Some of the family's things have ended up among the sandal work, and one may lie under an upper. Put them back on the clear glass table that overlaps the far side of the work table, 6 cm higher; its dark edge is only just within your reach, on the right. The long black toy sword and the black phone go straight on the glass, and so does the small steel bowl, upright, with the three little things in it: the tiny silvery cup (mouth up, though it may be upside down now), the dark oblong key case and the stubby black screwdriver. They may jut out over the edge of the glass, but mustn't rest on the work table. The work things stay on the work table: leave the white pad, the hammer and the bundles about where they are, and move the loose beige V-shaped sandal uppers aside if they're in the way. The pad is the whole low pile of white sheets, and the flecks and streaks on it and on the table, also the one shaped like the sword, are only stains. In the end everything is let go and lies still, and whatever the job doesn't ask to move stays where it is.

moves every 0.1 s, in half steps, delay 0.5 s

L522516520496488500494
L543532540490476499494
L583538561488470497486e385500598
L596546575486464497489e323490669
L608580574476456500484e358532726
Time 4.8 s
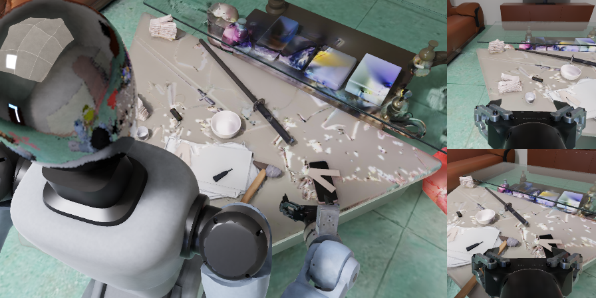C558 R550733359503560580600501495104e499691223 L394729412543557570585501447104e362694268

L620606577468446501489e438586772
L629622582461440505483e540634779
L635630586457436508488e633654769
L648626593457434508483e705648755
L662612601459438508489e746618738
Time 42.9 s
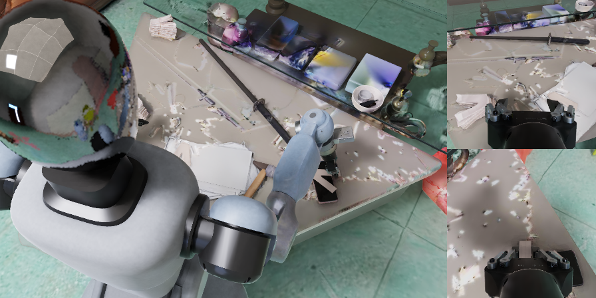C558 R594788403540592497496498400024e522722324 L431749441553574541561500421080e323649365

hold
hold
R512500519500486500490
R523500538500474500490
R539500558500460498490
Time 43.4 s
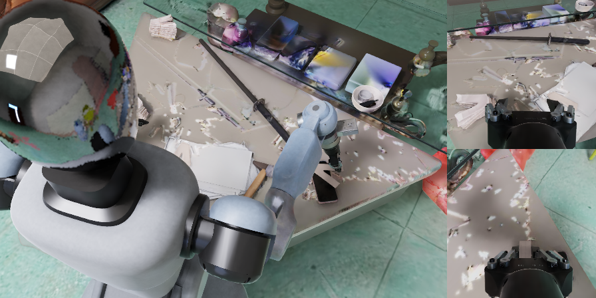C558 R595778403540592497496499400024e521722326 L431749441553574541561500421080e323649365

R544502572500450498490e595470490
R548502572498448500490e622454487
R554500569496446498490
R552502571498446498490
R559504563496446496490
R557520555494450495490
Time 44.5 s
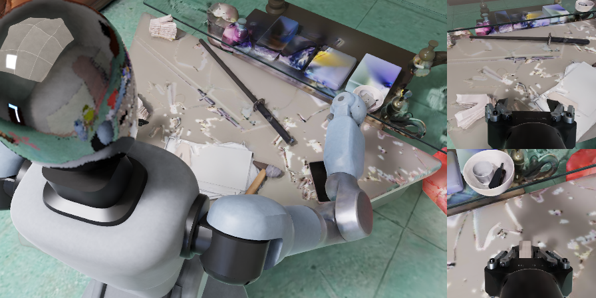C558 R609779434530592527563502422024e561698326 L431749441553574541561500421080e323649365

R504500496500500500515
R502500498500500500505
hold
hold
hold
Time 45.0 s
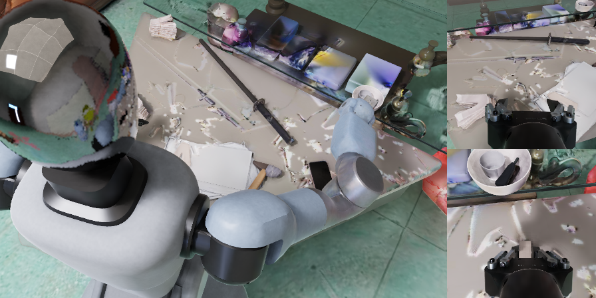C558 R614789438528592529574499433030e565687336 L431749441553574541561500421080e323649365

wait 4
R498472498
R496446498
R480426474510486497509
R458422450516470495509
R441456413521456492519e577444326
R417480412527448492514e559428336
R411504388523446492521
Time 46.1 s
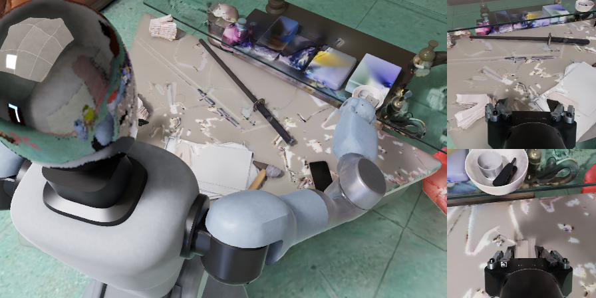C558 R615786437528592528573498432039e567685331 L431749441553574541561500421080e323649365

R413502390523446494515
R419500389523448492522
R426502385523450492515
R426516383521454494518
R434524386516460495512
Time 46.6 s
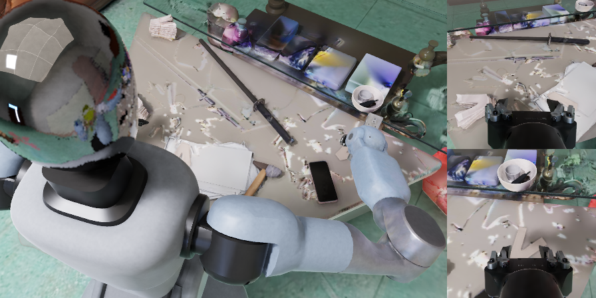C558 R606773420522582552591503458060e582674298 L431749441553574541561500421080e323649365

R446536407508478499509
R466538435502492498500
R479520470
R491508489
R498498504e497506492
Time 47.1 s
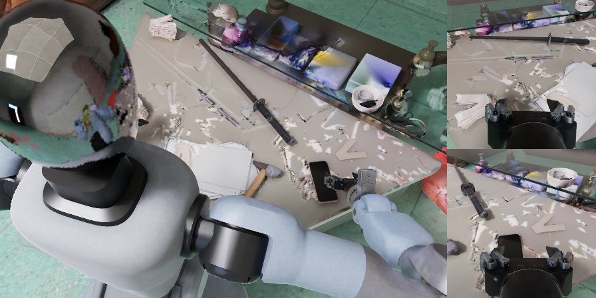C558 R588773393499567575600500502088e585657276 L431749441553574541561500421080e323649365

Re497506492
hold
hold
hold
hold
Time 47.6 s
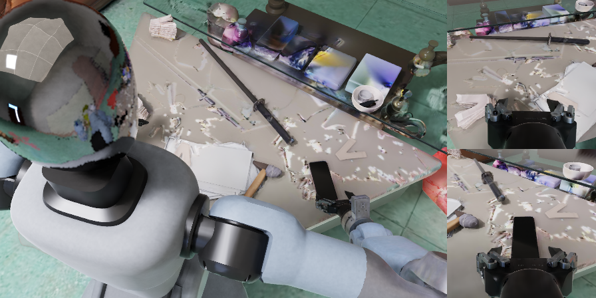C558 R582778381494565576600499509094e585655273 L431749441553574541561500421080e323649365

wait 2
R499514508
R499528516
R502538522
R508540527
R508536523
R508530519
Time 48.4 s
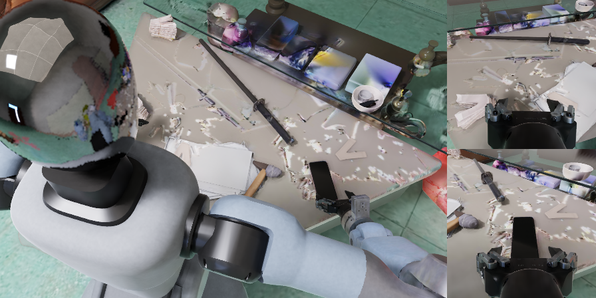C558 R582779382494565576600499509094e585656273 L431749441553574541561500421080e323649365

R509516511500502500460
R506504505502502500460
R508498503502500500460
R504500500500500500460
R504498500500500500460
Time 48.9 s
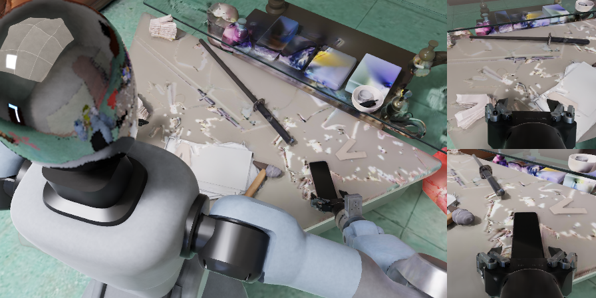C558 R581788387494565576600499509094e583666276 L431749441553574541561500421080e323649365

R504498500500502498460
R504474500
R504448500
R506432505
R501430508
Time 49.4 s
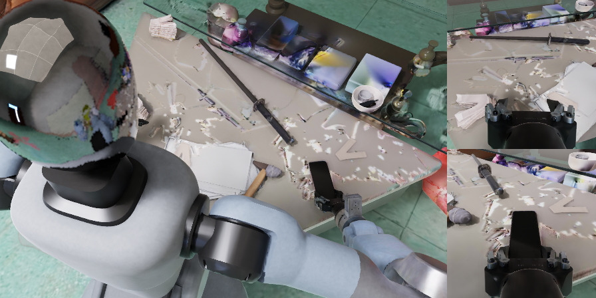C558 R581789387493564576600500509067e583667277 L431749441553574541561500421080e323649365

R499456508
R499480508
R499494506
R504496504
R506494505
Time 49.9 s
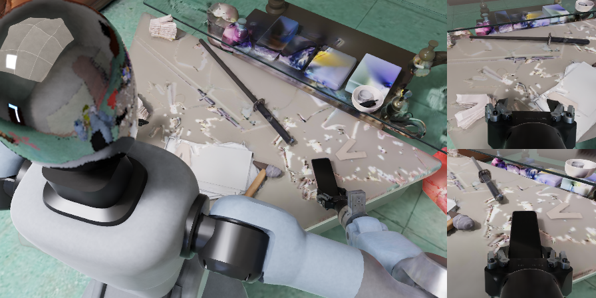C558 R582781387494565576600499508067e584661275 L431749441553574541561500421080e323649365

R506494505
R506494505
R506494505
R506494505
R504496504
R504498502
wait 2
R517476512
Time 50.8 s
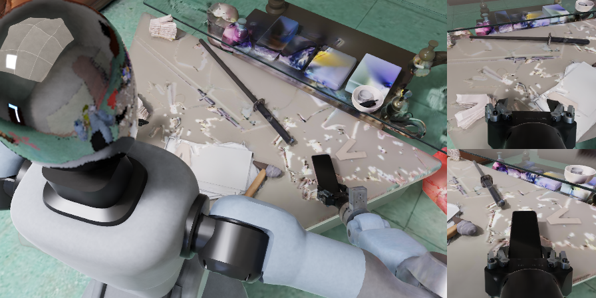C558 R581777387494565576600499509067e585657274 L431749441553574541561500421080e323649365

R532454523
R566436548502512500490
R583436563500524500490
R598458571500542498490
R604482575502556498490
R594500574502558502490
R599498579502558500490
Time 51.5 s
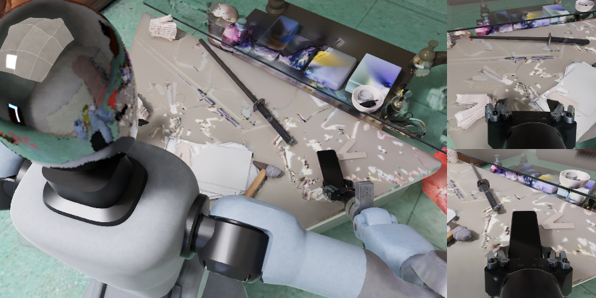C558 R587772390495565576600499507067e585656274 L431749441553574541561500421080e323649365

R609492586502552498490e476600564
R605494589502546500490e469602584
R607496590502538500490
R606498594500528500490
R606498596500522498490
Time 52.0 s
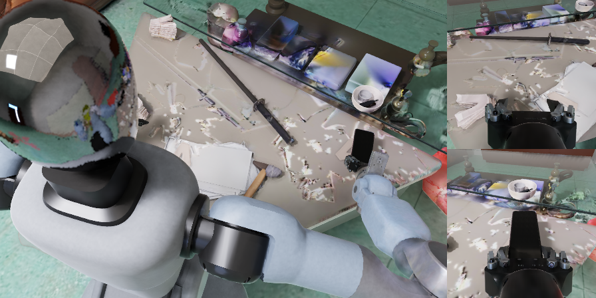C558 R612766408528565570593499463067e584665281 L431749441553574541561500421080e323649365

R606498596500518498490
R586524574498512500490
R572540552498510500490e430498653
R549550514498508498490e438498613
R529548492498508500490
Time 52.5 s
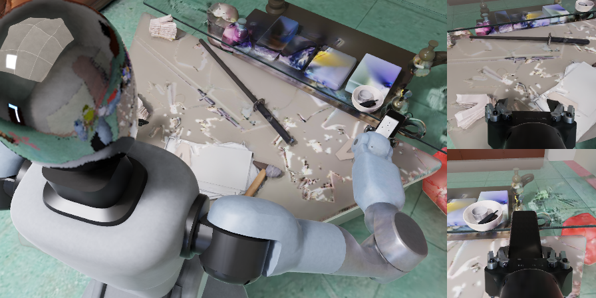C558 R636766432549565558577500436067e576685306 L431749441553574541561500421080e323649365

R520530484
R509508491
R506496497
hold
hold
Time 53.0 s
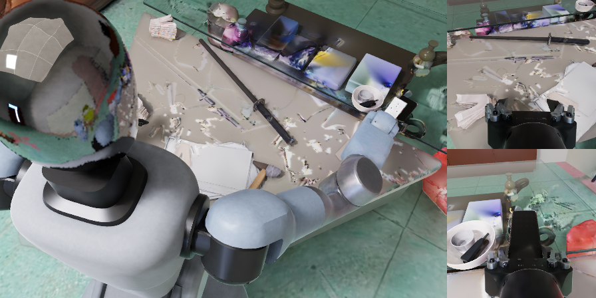C558 R650772449553564555572500431067e563687338 L431749441553574541561500421080e323649365

hold
hold
hold
R500502500500500500526
R500502500500500500526
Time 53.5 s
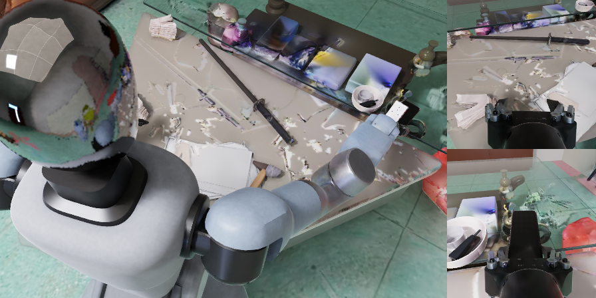C558 R652775448554565554571499430067e560686343 L431749441553574541561500421080e323649365

R500500500500500500523
R498502502500500502508
hold
hold
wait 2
R494484495
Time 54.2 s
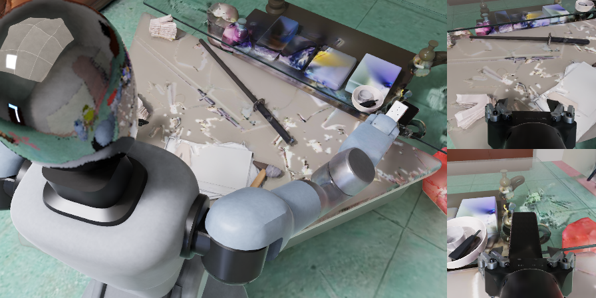C558 R652774448554565554571499429091e560686344 L431749441553574541561500421080e323649365

R493466493
R475446484
R452436480
R425446459504492500500
R402456447504490500500
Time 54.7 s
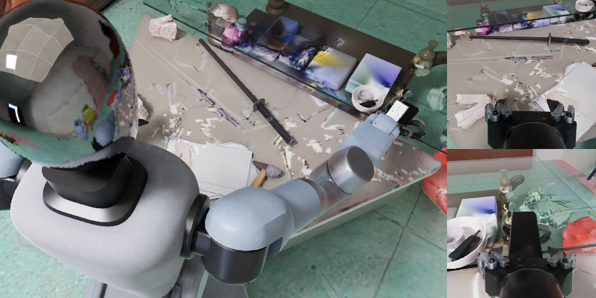C558 R652774447554565553571499429091e561686342 L431749441553574541561500421080e323649365

R374486473504474500500
R356496512508458499500e507506420
R355508529510450499492e501510448
R364512534510448501492
R372510537508448499489
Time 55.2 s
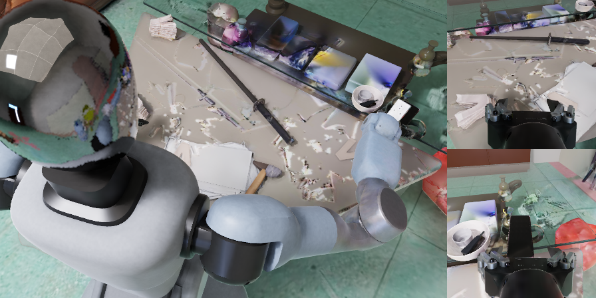C558 R642762435554565553571499429091e573688315 L431749441553574541561500421080e323649365

R374512535508448499493
R372514535508448501491
R380512536508450499494e486520519
R380512538508450499491e479528528
R380514538508450501494
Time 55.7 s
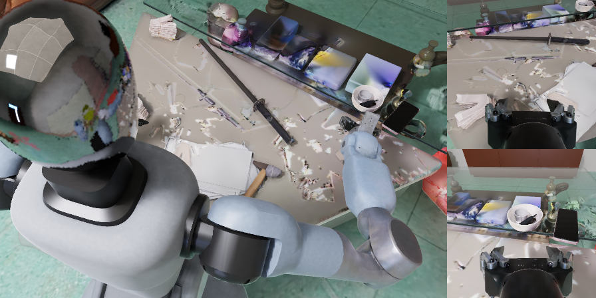C558 R607763442526559576594502466083e575689300 L431749441553574541561500421080e323649365

R384512538508452499491
R384512540510452499494
R382516538508454499492
R390522537506460499495
R415520531504476500500e457526554
